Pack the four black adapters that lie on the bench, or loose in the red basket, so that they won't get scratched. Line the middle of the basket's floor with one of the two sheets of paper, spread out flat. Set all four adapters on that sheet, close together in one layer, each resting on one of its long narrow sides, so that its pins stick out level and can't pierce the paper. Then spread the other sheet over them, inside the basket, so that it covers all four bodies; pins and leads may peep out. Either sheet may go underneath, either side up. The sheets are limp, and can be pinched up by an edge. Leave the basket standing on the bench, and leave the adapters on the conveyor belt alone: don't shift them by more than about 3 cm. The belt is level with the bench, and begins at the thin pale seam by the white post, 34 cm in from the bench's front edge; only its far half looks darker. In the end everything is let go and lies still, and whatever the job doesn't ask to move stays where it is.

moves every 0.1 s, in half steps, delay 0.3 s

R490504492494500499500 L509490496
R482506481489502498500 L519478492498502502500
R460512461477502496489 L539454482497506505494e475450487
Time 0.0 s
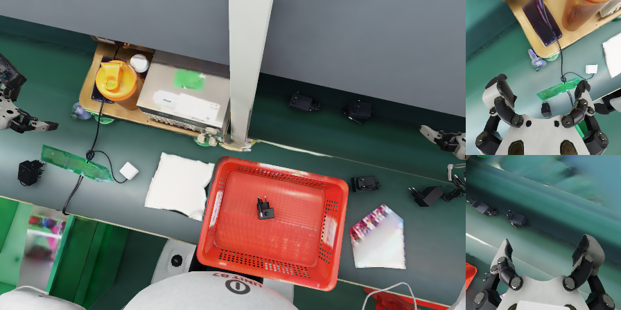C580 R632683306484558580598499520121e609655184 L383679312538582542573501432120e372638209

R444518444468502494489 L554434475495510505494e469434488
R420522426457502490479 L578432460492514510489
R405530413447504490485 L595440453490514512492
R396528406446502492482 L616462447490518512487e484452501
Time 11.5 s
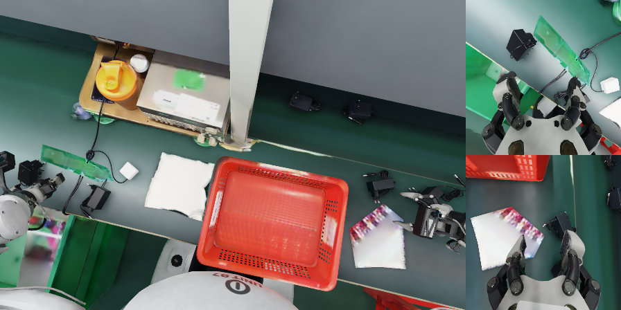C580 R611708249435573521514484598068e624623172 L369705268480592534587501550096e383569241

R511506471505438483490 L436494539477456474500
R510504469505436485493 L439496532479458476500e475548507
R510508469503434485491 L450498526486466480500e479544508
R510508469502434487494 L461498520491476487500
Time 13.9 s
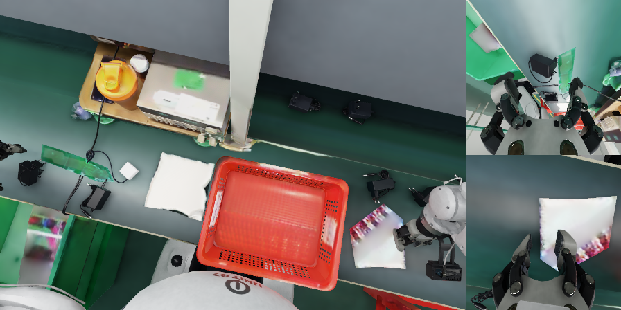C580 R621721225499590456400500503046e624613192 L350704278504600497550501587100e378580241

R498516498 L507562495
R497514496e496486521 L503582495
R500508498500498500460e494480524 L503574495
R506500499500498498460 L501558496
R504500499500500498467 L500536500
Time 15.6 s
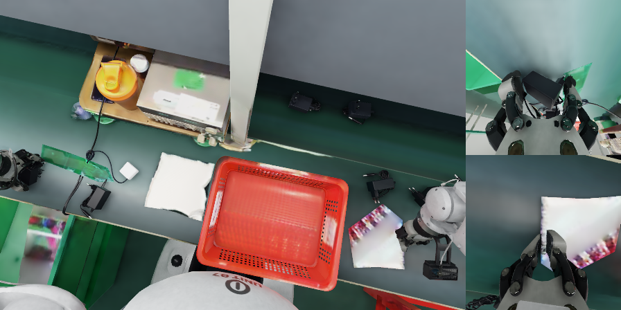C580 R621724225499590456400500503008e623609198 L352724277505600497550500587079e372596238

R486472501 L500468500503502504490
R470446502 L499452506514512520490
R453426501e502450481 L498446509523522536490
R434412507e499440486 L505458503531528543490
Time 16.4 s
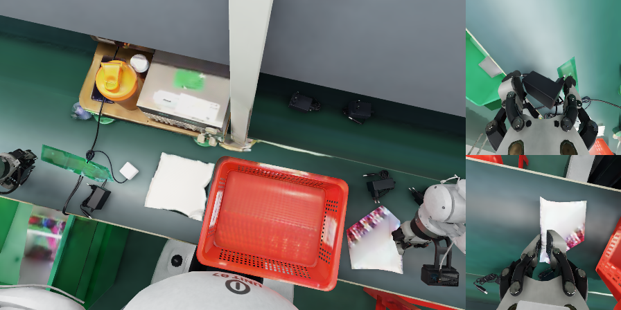C580 R608705225499589455400500503008e623599194 L350713280474594523566500575079e376581239

R414416507e476428523 L508498488543530534490
R442402505 L504498489547530532490
R460392506 L502498487549528531490
R468384512 L496498491552528528490
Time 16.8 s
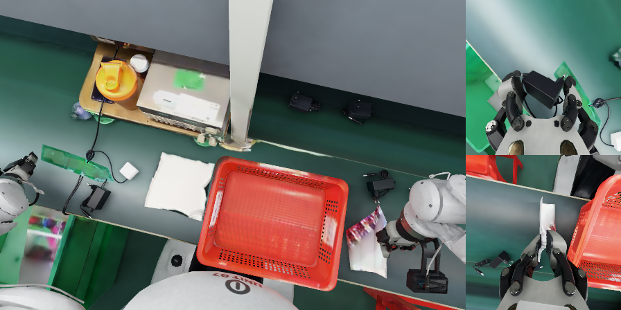C580 R589689226498590456400499504008e621590192 L351710282459570559582499557078e373587235

R468384514504502501493e468424482 L495498495556528526490
R461390518e454408493 L489518494545520520490
R457398519504502499493 L487538494535514513490
R429434522502504502493 L488536502522506508490
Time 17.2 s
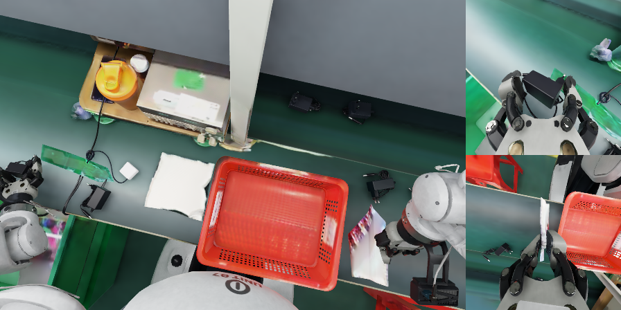C580 R581667226496589455400498504008e617578191 L353708282467533588593499536078e367608221

R404466531503506504493e446448547 L490532500509500504490
R390490530501506506493e441456564 L497520505
R392498529501506504493 L498516502
R387500528501506504493 L498508502502500500532
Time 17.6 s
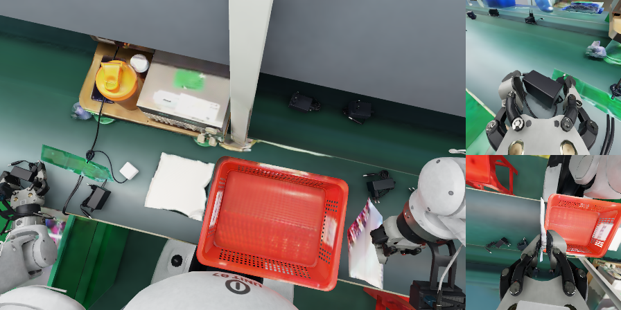C580 R566652230492590457400495508008e608565195 L351715281471516594596500529078e367626207

R385502529501506506493 L498504500500500500532
R383502527499506506493e437486565 L500502500500500502526
R383502527499506506493e427484563 L500500500500502502507e502504489
R386502531503506504493
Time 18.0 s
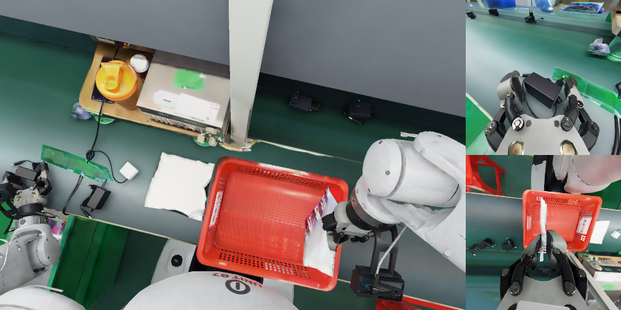C580 R543652236487590458401491513008e597560208 L351717281471515594596500529102e368629205

R385502529501506506493 L496500499
R387502526502506508493
R391504525501506506493e418494540
R416506520501504504493e419486524
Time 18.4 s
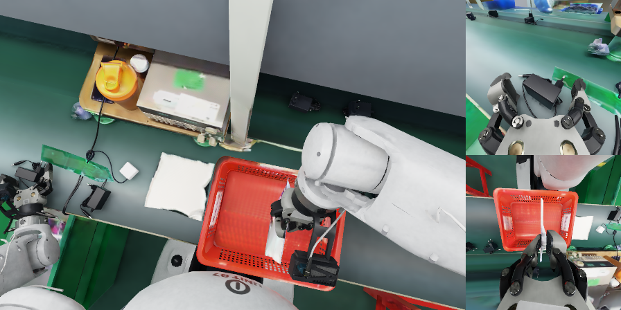C580 R520652242480589459403487519008e584559219 L351717281471515595596500529109e368630205

R442510517502504502493
R468508512
R481504506e463488499
R493500504e470484494 Le502502487
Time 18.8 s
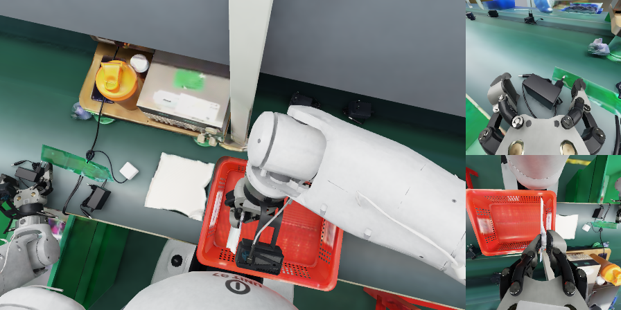C580 R502653246475589461404483522008e572558226 L351717281472515595596500529109e368630204

R501500504 Le502502487
L496500499
hold
hold
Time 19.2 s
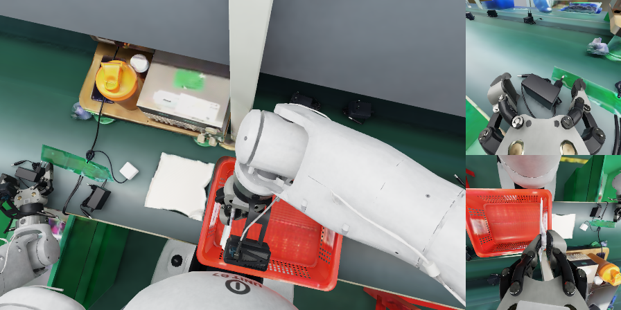C580 R500654246475589461404483523008e567557226 L351717281472515595596500529109e368630204

hold
hold
hold
hold
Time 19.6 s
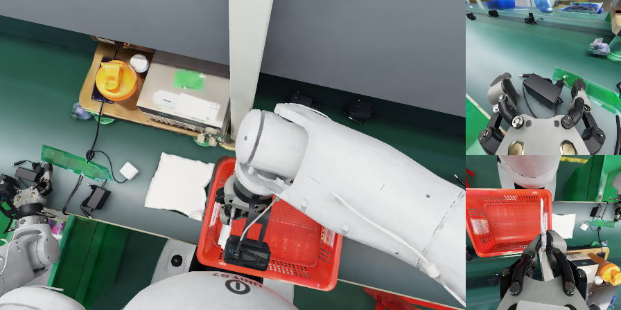C580 R500654246475589461404483523008e567557226 L351717281472515595596500529109e369630203

hold
hold
hold
hold
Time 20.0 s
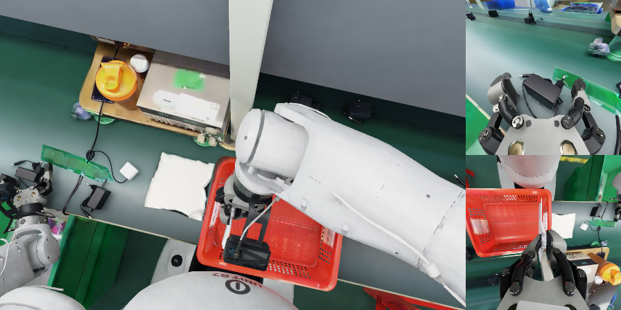C580 R500654246475589461404483523008e567557226 L351717281472515595596500529109e369630203

hold
hold
hold
hold
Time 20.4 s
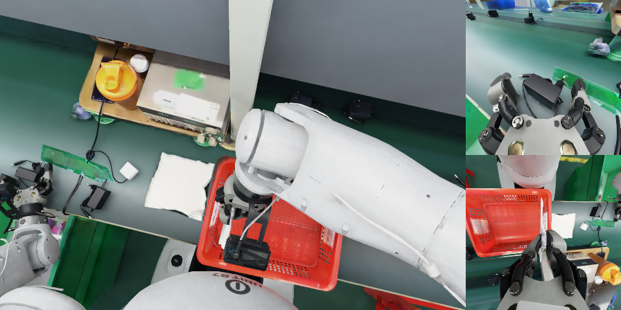C580 R500654246475589461404483523008e567557226 L351717281472515595596500529109e369630203

hold
hold
hold
hold
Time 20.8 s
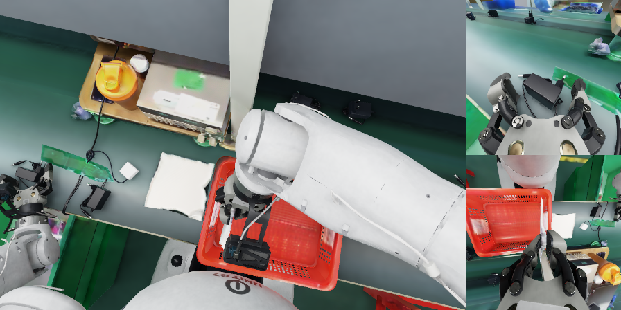C580 R500654246475589461404483523008e567557226 L351717281472515595596500529109e369630203

hold
hold
hold
hold
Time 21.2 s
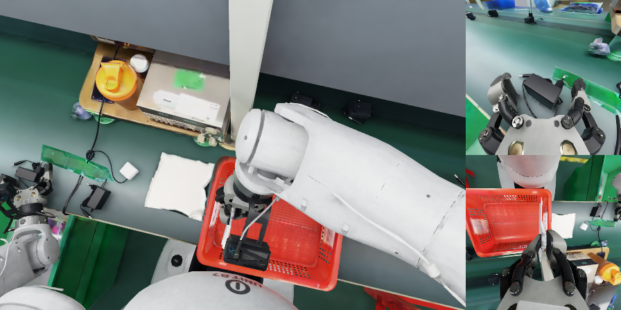C580 R500654246475589461404483523008e567557226 L351717281472515595596500529109e369630203

hold
hold
hold
hold
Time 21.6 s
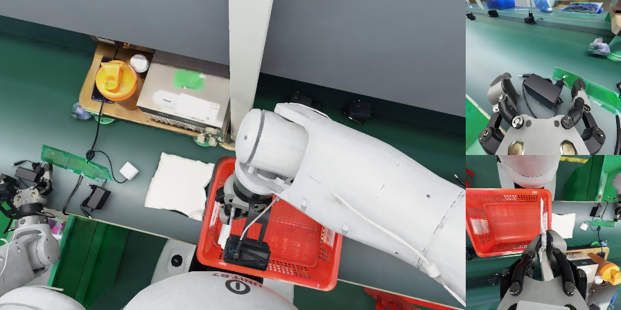C580 R500654246475589461404483523008e567557226 L351717281472515595596500529109e369630203

hold
hold
hold
hold
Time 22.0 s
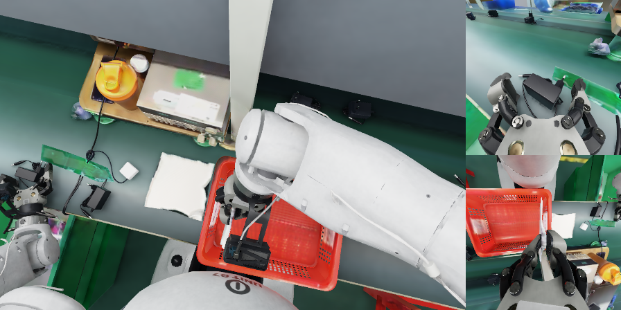C580 R500654246475589461404483523008e567557226 L351717281472515595596500529109e369630203

hold
hold
hold
hold
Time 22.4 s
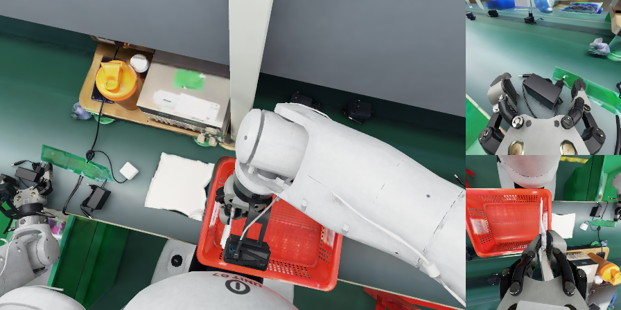C580 R500654246475589461404483523008e567557226 L351717281472515595596500529109e369630203

hold
hold
hold
hold
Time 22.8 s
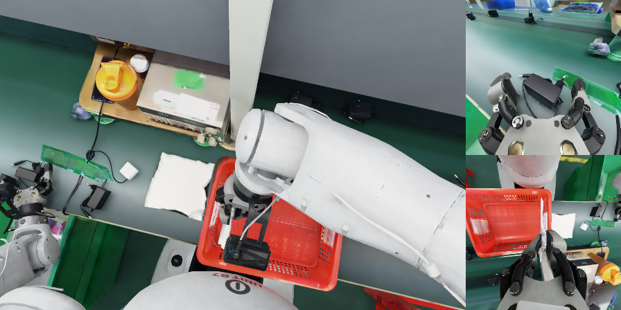C580 R500654246475589461404483523008e567558227 L351717281472515595596500529109e368628204

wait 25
R498516500 L500484500
R498530500 L500470500
R495560497 L502442500493492497496
R493582495e476530533 L504424497485486495500
R494596491e476540541 L512446498469478486483
R496596493 L515484491457466480485
R502592489 L521500492454464474477
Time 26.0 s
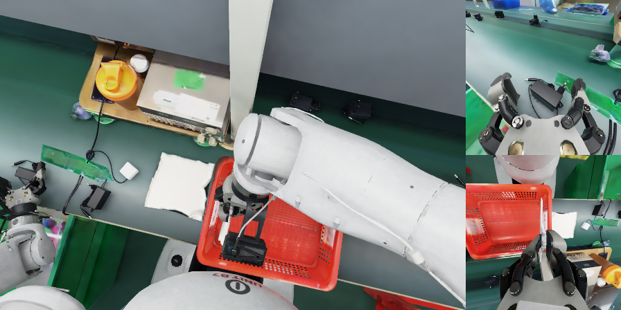C580 R498664247474589462404482523008e565562231 L349706281465519591593500536106e367617213

R510586488 L520504496455464470485e569398635
R540568484497500494493 L512500498461462469478e569402594
R561550480496500493493 L510498500465462468485
R570542480496500493493e542522506 L508498498468460463482
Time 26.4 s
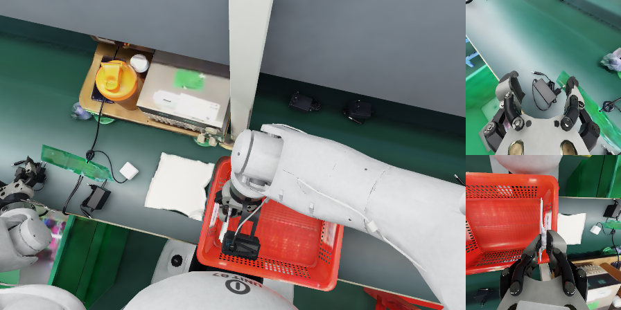C580 R499682246475589462404482523008e563569237 L349706278448554566579500562079e372594237

R570544480496502493493e542526508 L505494503472460461489
R569554478494502491493 L499492504476460462490
R573560478496500491493 L495492505478458461495
R573560478496500491493 L495494505486466468500
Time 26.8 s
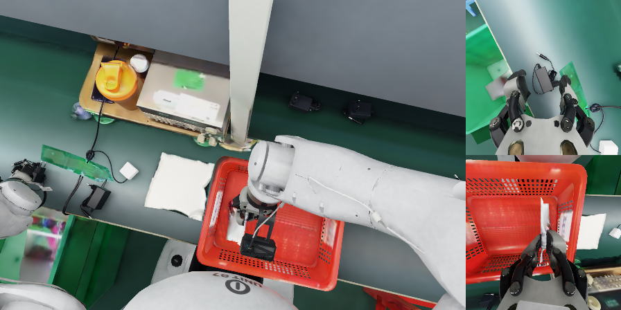C580 R511692243480590461403488523008e566574240 L351708275452581533556500583057e382579246

R573556478496502491493 L492492510493476477500
R569550478496502493493e534532506 L494496503495484485500
R569546478497500494493e539530503 L494498501496490491500
R567542479
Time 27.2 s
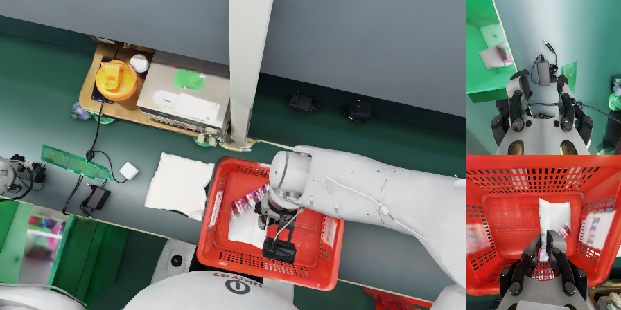C580 R526703240486590459403495523008e571579241 L351708275468594512535500594053e384573245

R567542479497502496493
R549542482
R532542488
R515544493
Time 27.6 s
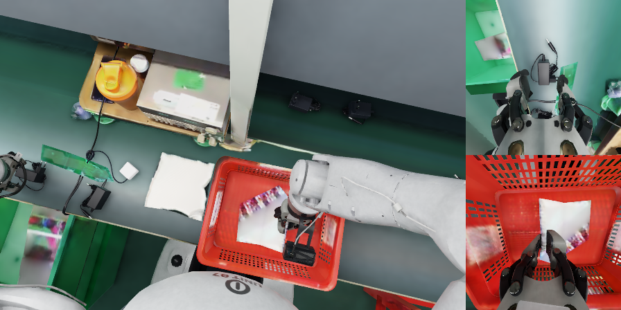C580 R539712237489590459403498523008e577585242 L351708275471595509531501595053e383573244

R509544494498500498493
R503532495
R502522498
R502510498500500500527
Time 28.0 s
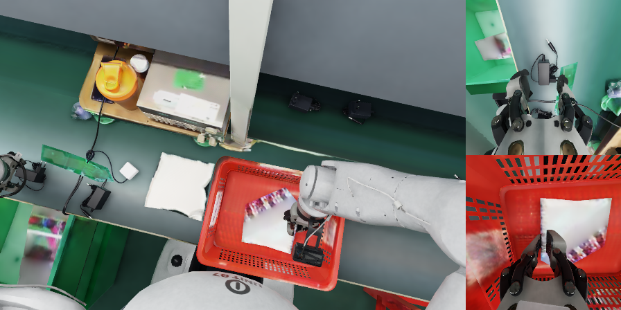C580 R544720235490590458403500524008e578590243 L351707275471595509531501595053e383573244

R502504498500500500527
R500500498500500500521
R500500498500500500505
hold
